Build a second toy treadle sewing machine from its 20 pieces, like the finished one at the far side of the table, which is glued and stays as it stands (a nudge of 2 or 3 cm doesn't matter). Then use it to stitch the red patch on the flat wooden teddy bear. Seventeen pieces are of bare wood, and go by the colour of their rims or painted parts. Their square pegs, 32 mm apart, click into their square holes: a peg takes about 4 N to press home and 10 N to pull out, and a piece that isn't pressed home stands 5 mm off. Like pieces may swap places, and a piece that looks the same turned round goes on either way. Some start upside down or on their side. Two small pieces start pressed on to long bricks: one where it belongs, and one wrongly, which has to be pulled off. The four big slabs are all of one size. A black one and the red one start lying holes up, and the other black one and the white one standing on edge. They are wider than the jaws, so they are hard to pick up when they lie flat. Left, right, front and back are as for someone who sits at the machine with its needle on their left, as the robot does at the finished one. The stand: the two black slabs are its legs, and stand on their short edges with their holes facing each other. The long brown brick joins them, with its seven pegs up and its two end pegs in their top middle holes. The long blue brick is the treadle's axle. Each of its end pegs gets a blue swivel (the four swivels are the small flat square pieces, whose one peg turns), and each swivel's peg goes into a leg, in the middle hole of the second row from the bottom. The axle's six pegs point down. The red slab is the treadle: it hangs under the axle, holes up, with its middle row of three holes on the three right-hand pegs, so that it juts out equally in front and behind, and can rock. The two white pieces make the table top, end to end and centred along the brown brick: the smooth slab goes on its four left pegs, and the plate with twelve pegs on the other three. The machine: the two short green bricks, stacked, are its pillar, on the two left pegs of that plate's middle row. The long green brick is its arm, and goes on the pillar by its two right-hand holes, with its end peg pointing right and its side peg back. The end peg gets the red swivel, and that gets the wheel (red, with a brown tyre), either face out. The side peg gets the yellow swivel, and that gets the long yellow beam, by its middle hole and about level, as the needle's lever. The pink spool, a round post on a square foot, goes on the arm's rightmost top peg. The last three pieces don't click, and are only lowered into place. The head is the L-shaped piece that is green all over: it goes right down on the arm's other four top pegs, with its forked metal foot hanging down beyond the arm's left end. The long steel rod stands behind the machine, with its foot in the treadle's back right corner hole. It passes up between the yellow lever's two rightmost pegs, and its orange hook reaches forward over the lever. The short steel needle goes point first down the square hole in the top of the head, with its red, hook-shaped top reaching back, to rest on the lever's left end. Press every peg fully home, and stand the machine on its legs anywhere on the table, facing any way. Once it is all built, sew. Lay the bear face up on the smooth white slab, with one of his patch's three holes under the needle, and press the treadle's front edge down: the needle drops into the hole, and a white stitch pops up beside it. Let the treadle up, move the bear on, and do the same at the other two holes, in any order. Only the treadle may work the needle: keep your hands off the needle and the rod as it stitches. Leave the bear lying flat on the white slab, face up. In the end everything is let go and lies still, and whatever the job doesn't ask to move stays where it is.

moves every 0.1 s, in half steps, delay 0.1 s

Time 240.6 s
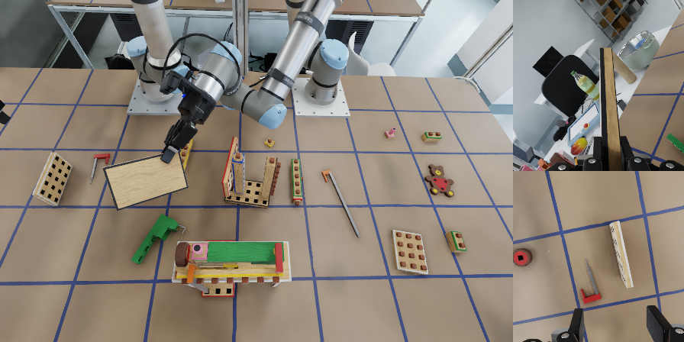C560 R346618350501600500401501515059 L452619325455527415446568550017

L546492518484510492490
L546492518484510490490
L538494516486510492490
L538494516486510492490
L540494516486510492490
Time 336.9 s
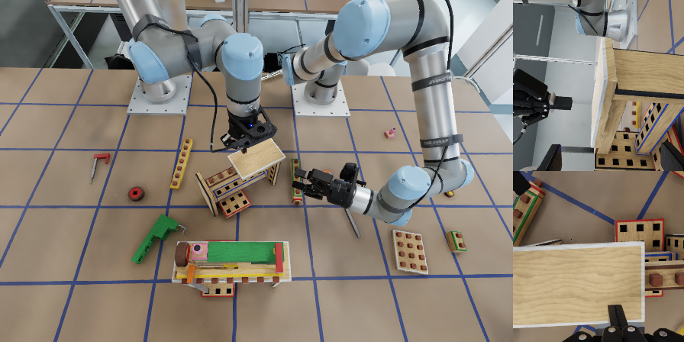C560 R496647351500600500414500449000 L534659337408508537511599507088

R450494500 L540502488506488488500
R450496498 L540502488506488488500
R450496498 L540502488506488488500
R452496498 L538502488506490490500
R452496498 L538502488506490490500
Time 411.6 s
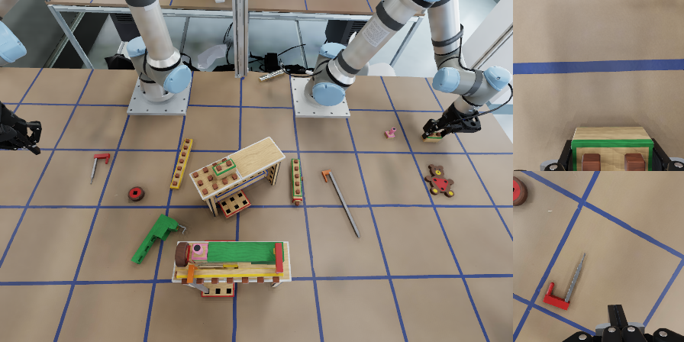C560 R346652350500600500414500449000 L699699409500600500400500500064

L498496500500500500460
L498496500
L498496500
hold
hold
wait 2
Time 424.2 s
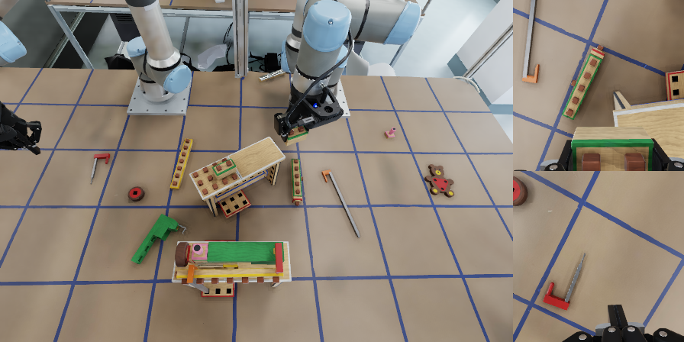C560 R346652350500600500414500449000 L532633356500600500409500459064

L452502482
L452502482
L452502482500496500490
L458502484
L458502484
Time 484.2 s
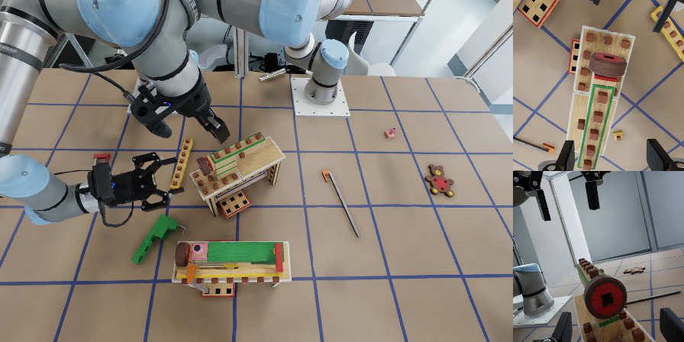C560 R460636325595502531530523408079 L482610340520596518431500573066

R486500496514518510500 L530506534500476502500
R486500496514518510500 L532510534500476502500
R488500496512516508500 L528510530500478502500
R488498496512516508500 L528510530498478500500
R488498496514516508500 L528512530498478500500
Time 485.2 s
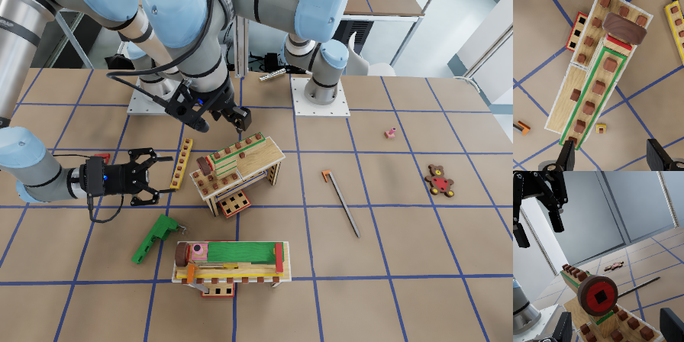C560 R456636324599507515511539409079 L490614350515596523415500553066

R486500496514516508500 L528514530498478500500
R486498496514516508500 L530516530498478502500
R486498496514516510500 L530516532498476502500
R486498496514518510500 L530518532500476502500
R488498498512516508500 L526516528500478500500
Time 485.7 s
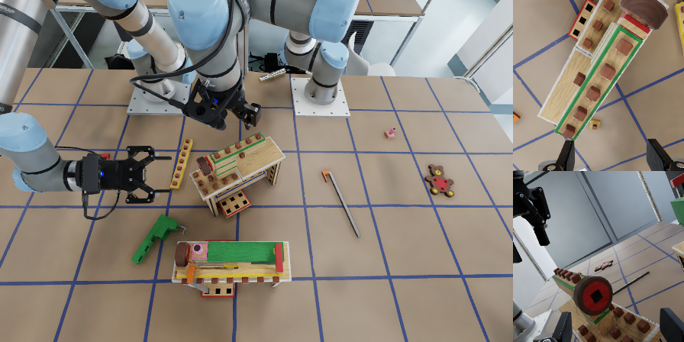C560 R454636324599511507501546411079 L495617354512596524410500543066

R486498498512516508500 L528516528500478500500
R486500498514516508500 L528516530500478500500
R486500498514516508500 L530516530500478500500
R486500496514516508500 L530516532498476500500
R486498496514518508500 L530516532498476500500
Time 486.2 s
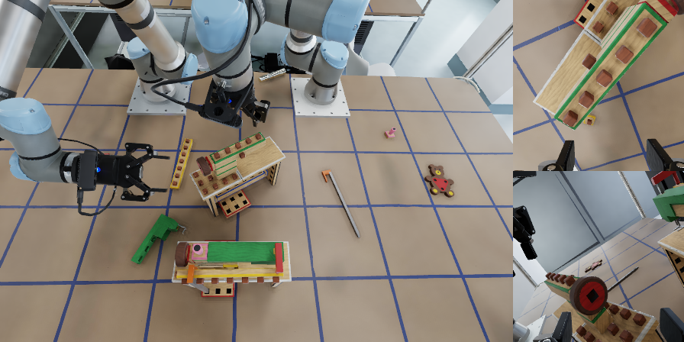C560 R453636324599515501493551415079 L498620358509596525406500534066

R488498496512516508500 L526514528498478500500
R488498498512516508500 L526516530500478500500
R488498498512514508500 L528516530500478500500
R486498498514516508500 L530516532500478502500
R486498498514516508500 L530518532500476502500
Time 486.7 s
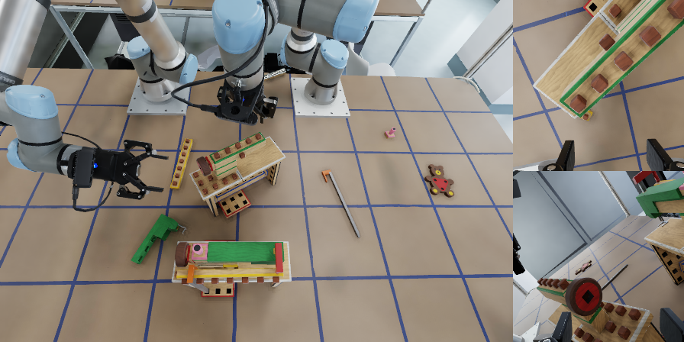C560 R451635323598520493483557420079 L503623363506596526402501521066

R486500496514516508500 L530518532498476502500
R488500498512514506500 L526516528498478500500
R488500498512514506500 L526516528498478500500
R488498498512514508500 L528516528500478500500
R488498498512514508500 L530516530500478500500
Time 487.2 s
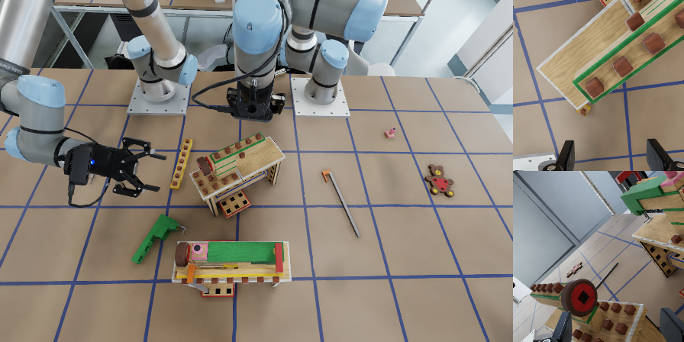C560 R449635323596524488476561425079 L506626367503596526401500511066

R486498498512516508500 L530518532500476500500
R486498498512516508500 L530518532500476500500
R488500498510514508500 L526516528500478500500
R488500498512514508500 L526516528500478500500
R488500498512514508500 L528516530498478500500
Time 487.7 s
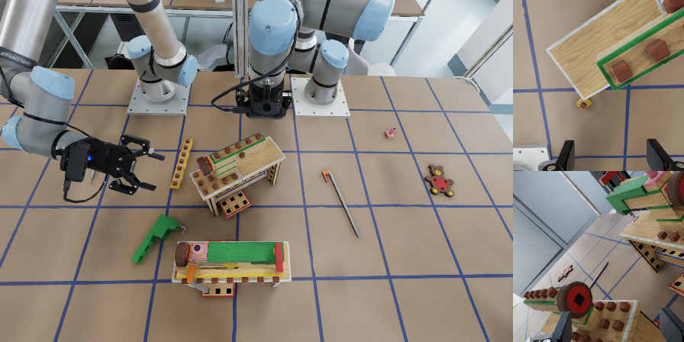C560 R447635323594529482467565432079 L511629372500596527400501498066

R486500498512514508500 L528516530498478500500
R486500498514516508500 L530518532498476500500
R486500498514516508500 L530518532500476500500
R488500498512514508500 L526516528500478502500
R488500498512514508500 L526516528500478502500
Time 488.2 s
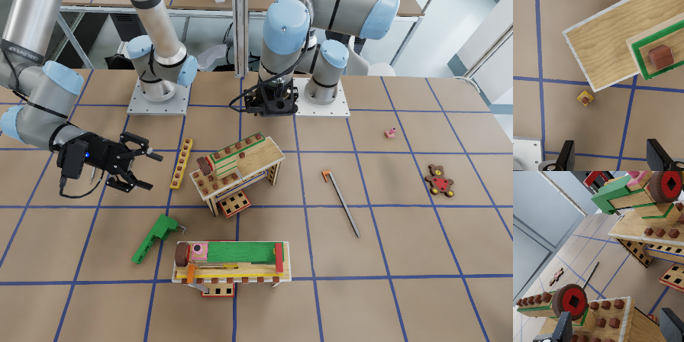C560 R446635323591534477460568438079 L515631376497596526401501487066

R486500500512514508500 L528518528500478502500
R486500500514516508500 L528518530500478500500
R484500500514516508500 L530520532498476500500
R484500498514518508500 L530520532498476500500
R486500498512516508500 L526516528498478500500
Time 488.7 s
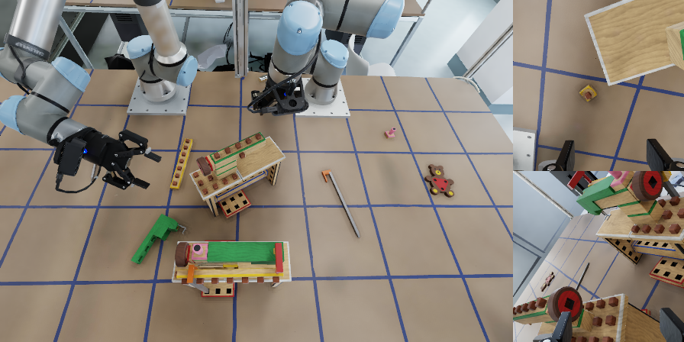C560 R444635323588539472452570447079 L519635381494596526403500475066

R486500498512516508500 L526518528500478500500
R486500498514516508500 L524520528500478500500
R484500498514516510500 L526524528500478500500
R484500498514516510500 L526526528500476500500
R484500498516518510500 L526526530500476500500
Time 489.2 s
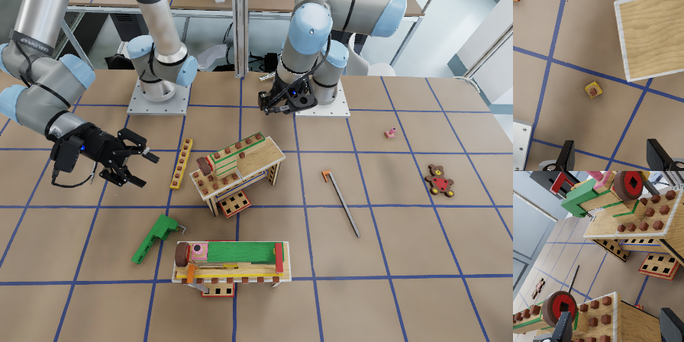C560 R442635322583545468445571456079 L523638385491596525407501464066

R486500498512516508500 L522524526498478500500
R488500500514516508500 L520526524498478500500
R488500500514516508500 L518530522498478500500
R486500500514516508500 L518532522500478500500
R486498500514516510500 L518536522500476500500
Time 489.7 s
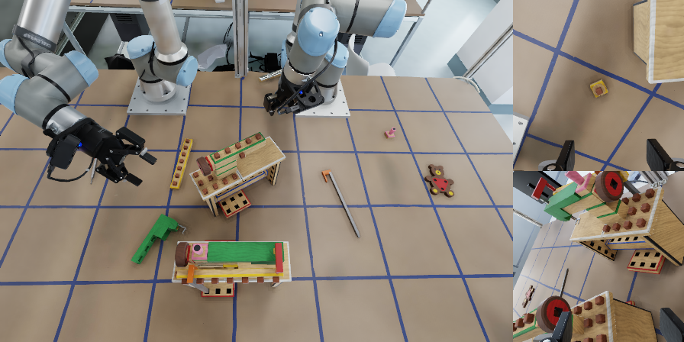C560 R440635322579551465439571466079 L526642389489597523411501454066

R486498498514518510500 L518538524500476502500
R488500498512514508500 L514532520500478502500
R488500498512516508500 L512534518500478500500
R488500500514516508500 L508536516500478500500
R486500500514516508500 L508540514498478500500
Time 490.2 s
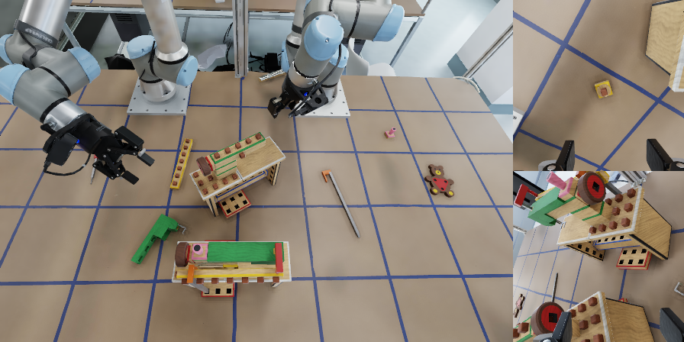C560 R438634322573557462433570477079 L529648392485596522418500443066

R486500500514516510500 L506542514498476500500
R486500500514516510500 L506544514498476500500
R486498498512514508500 L504538512500478500500
R486498498512516508500 L502540510500478500500
R486498498512516508500 L500540508500478500500
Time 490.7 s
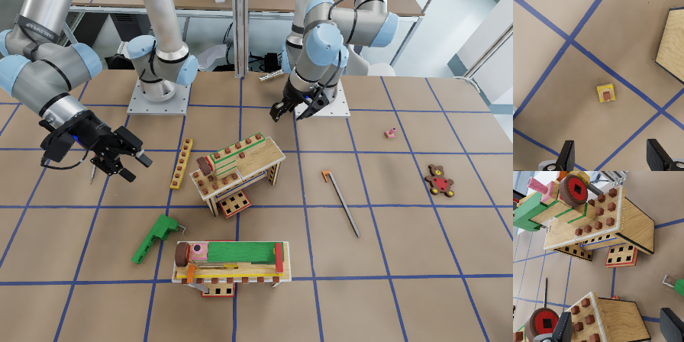C560 R436634322568562461429569487079 L530654394483597520424500435066

R486498498514516510500 L498544506500478500500
R486498498514518510500 L498546506500476500500
R484498498514518510500 L496548506498476500500
R486498498512516508500 L498540504498478500500
R488498498512514508500 L496542504500484500500
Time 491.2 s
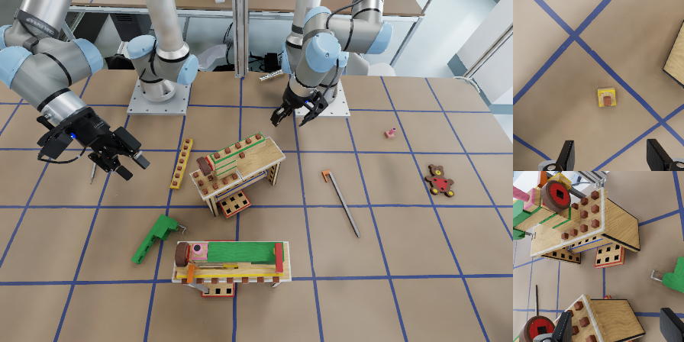C560 R434634322561569460425566499079 L529661395481597517433500426066

R488496498512512508500 L496542504500488502500
R488496498510512506500 L496544504500492502500
R488498498510512506500 L496546504
R490498498510512506500 L496548504
R490498498510512508500 L494548504
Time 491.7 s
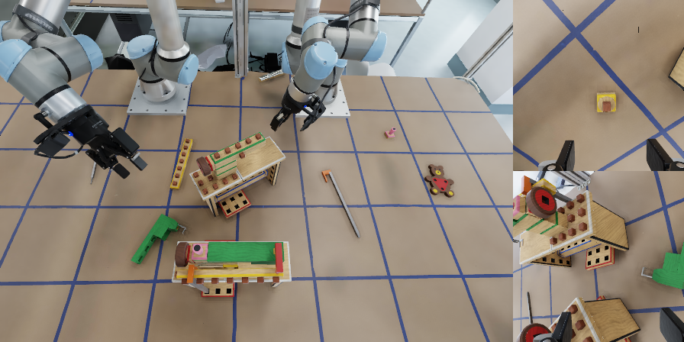C560 R432634322556573460423563507079 L529667395480597516437500422066

R490498498512512508500 L494550506500496500500
R490498500510512506500 L494544506
R490498500510512506500 L494544506
R490498500510512506500 L494544506
R490498500510512506500 L492546506
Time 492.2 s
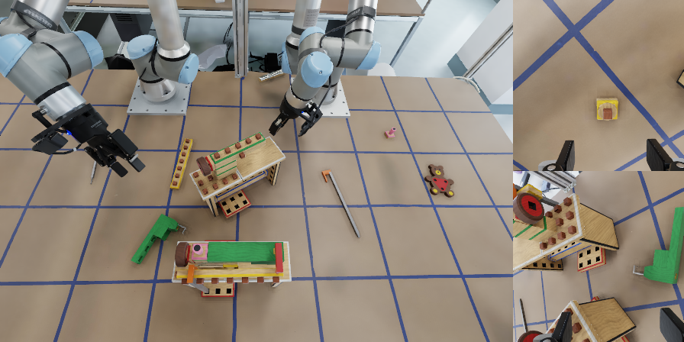C560 R431634322551577461422560516079 L528674396479597516438500421066

R490498498510512506500 L492548506
R488498498510512508500 L492548506
R488498498510512508500 L492548506
R488498500510512508500 L492548506
R490498500510512506500 L492544506
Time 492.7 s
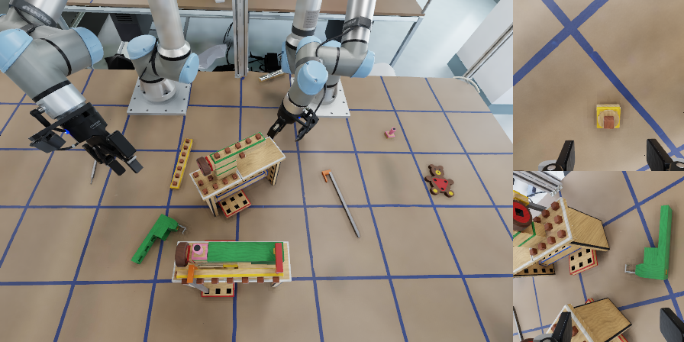C560 R429634322546580462421556523079 L527681397479597516438500421066

R482498500518520510500 L494532506
R476498500524528514500 L496522504
R470496500532536520500 L498512504
R466498500536542522500 L498506502
R472498498528534518500
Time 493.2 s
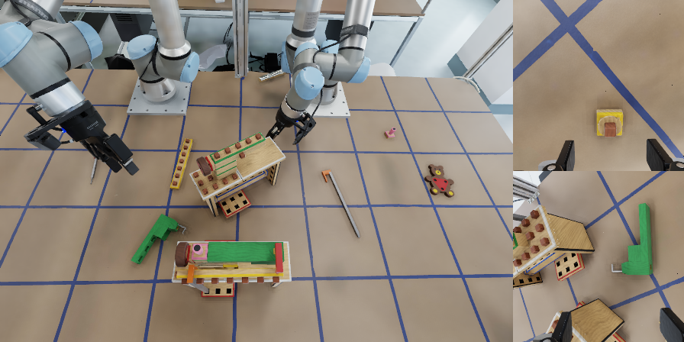C560 R426633322535588467421547540079 L526685397479597516438500421066

R472498498528534518500
R472498500526532518500
R474498500526530516500
R474498500526530516500
R476498500524528516500
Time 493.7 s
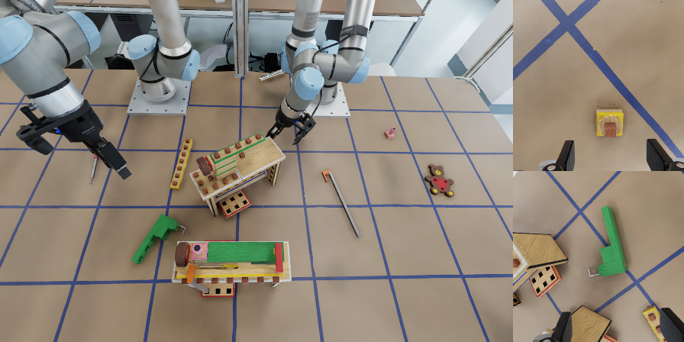C560 R422633322522594475427533560079 L526686397479597516438500421066

R478498500522526514500
R480498500520524514500
R482498500518522512500
R482498500518520510500
R484498500516518510500
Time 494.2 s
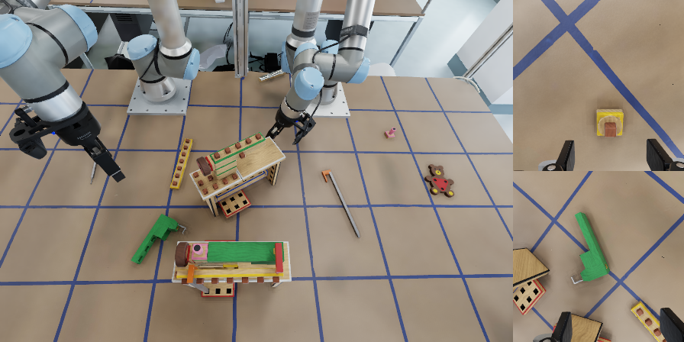C560 R419633322513598483433522571079 L526686397479597516438500421066

R486500500516516510500
R488500500514516508500
R488500500512514508500
R490500498510512506500
R490500498510510506500
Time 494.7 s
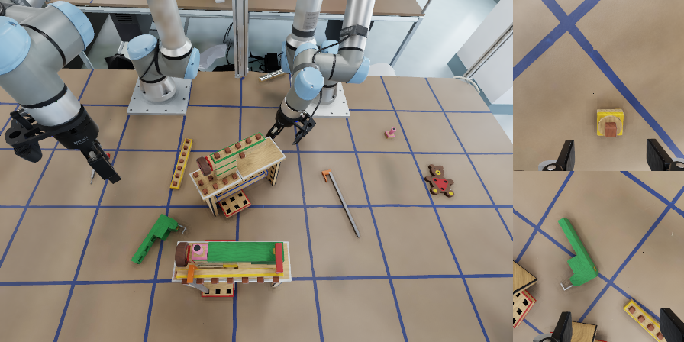C560 R417632323507599490439512578079 L526686398479597516438500421066

R490500498508510506500
R490500500508510506500
R490500500510510506500
R492500500510510506500
R492500500510510506500
